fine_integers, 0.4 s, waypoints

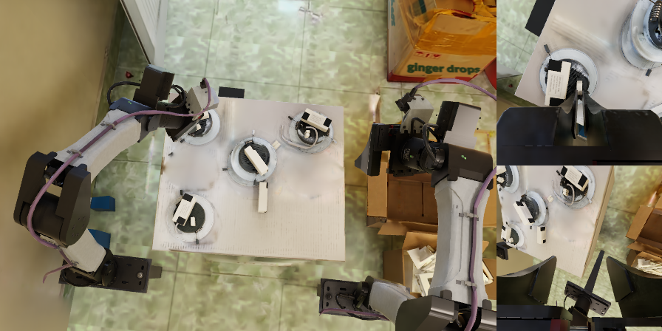R 293 -276 190, 39 42 -82, 24 -90 -35, 84. L 373 147 53, 29 -55 -78, -86 -50 3, 8. Camera 31 -28 1037, 25 3 -97, 11 -99 0
29257,-27577,18955,-26475,-2220,-6261,8436,37270,14726,5292,23262,-13242,7855,764

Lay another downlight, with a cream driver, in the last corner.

29306,-26395,18954,-26506,-2244,-6269,8396,37587,14643,6516,23213,-13343,8153,2153
